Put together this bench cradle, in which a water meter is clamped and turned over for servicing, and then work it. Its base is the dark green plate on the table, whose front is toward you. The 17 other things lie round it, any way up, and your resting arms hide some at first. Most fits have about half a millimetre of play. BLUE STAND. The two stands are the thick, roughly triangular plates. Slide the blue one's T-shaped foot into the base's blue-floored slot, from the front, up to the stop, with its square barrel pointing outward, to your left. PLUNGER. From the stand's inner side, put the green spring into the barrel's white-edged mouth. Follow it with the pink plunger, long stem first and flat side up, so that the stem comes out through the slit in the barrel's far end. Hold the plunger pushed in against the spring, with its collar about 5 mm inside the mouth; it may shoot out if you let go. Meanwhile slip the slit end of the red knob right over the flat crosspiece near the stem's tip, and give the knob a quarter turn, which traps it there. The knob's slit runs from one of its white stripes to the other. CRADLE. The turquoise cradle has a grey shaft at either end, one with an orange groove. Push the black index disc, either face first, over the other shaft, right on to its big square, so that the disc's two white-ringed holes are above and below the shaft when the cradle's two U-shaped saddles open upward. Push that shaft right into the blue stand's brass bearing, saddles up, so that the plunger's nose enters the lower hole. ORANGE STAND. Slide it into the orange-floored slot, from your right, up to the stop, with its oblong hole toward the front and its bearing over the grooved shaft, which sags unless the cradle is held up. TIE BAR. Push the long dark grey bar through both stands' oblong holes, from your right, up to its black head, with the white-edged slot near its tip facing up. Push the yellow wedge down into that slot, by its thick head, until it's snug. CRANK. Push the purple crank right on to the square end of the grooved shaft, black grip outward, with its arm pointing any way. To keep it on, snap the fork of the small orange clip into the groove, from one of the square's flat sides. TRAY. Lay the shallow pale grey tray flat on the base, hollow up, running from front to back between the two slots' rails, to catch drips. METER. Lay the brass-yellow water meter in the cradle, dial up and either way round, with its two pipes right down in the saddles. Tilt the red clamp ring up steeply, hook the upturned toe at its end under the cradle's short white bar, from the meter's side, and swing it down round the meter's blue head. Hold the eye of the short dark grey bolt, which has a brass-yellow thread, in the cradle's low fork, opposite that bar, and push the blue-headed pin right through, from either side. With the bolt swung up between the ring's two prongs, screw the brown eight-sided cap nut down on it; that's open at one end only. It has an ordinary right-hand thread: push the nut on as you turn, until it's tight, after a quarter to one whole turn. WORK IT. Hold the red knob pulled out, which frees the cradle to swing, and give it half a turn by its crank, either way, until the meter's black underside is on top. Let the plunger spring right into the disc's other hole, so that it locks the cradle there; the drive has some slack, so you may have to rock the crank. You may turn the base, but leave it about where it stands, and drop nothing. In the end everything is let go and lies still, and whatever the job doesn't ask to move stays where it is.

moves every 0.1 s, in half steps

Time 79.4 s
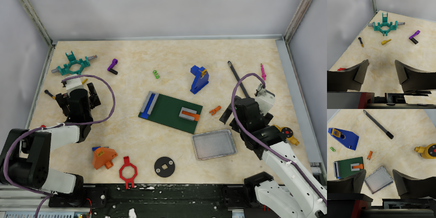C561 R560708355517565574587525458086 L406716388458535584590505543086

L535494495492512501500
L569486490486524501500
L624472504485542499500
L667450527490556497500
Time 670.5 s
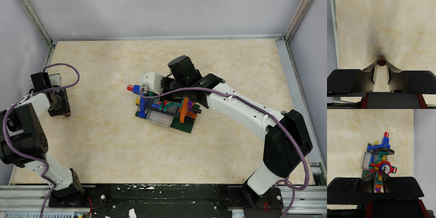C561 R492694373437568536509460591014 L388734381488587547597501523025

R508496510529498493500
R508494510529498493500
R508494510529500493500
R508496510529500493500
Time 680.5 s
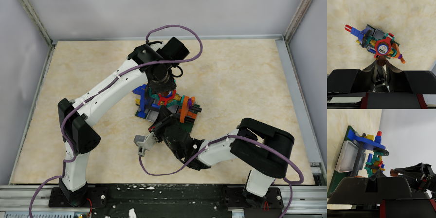C561 R489703364448522583477403511000 L493689376500588548598491517026

R517516500505508492500 L493516503500496506490
R516518498503508492500 L494516500498498505490
R517518500503508490500 L496516500
R519518499503508490500 L497512499
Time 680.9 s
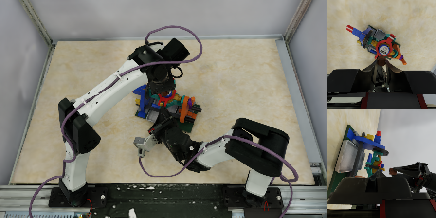C561 R489703364448519583476403507000 L492690376498588548598492518026

R519518499503508490500 L499508498
R520518501503510492500 L500508500
R516494507510512498500 L500504500
R513474510514512503500
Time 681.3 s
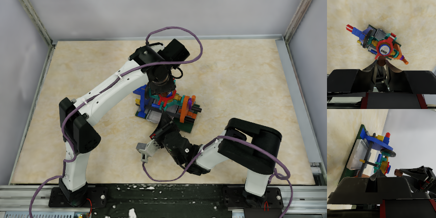C561 R491711362450525583467406509000 L492691376498588547598493518026

R513466510516512507500
R513462510516512509500
R511460511517514511500
R511462511517514511500
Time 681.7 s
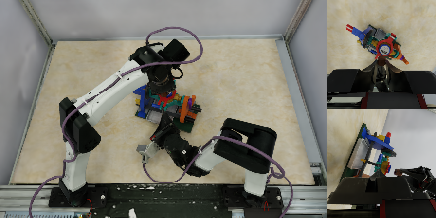C561 R491712361451524584465407506000 L492691376498588547598493518026

R511462511517514511500
R513462510517514511500
R513462510517514511500
R513462510519512510500
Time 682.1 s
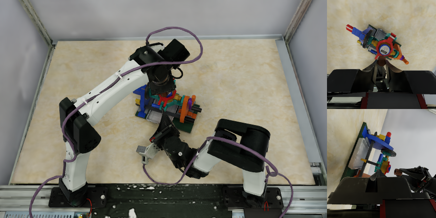C561 R491712361452522585463407503000 L492691376498588547598493518026

R513460512519512510500
R510466515517514511500
R508470516514514509500
R506468517513512512500
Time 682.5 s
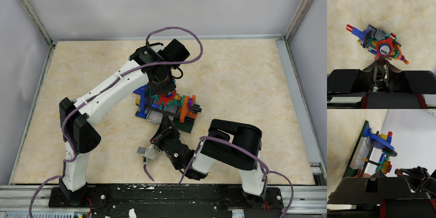C561 R491714361454520586461408500000 L492691376498588547598493518026

R504462516511512513500
R504452516513512516500
R504452516510512515500
R504454516510510515500
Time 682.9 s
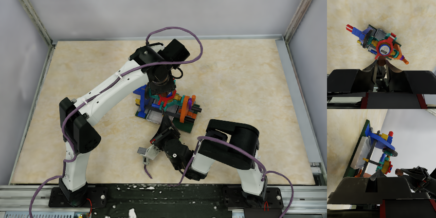C561 R492714361455519587460408500000 L492691376498588547598493518026

R503456514510510515500
R501458514508508516500
R499462513508508514500
R499472509504504509500
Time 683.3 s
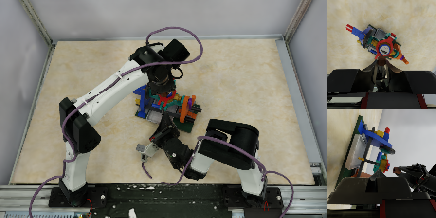C561 R492711362457514589465407498000 L492691376498588547598493518026

R500482506502502506500
R503490503
R501496502
hold
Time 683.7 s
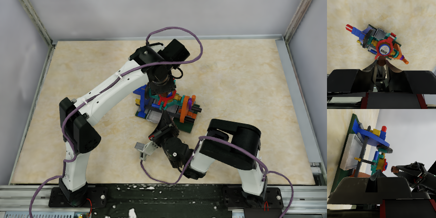C561 R491709363457512589467406497000 L492691376498588547598493518026

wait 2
R506510476496504500500 L477482513499504503490
R510518453491508504500 L456464526497510503490
R512538442474518516500 L420452548497512503490
R509564434458522529500 L387444569499512503490
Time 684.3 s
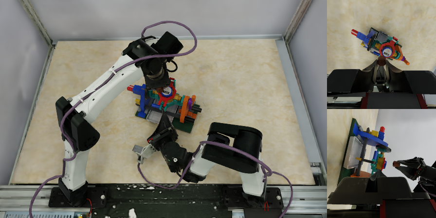C561 R491709357458513590472404502000 L486688381498589546598493517026

R516582453440540549500 L368454575499510503490
R518584469430556568500 L365454572501512502490
R515572483432568580514 L378448562506510498490
R518566486438576584507 L389442556511510496490
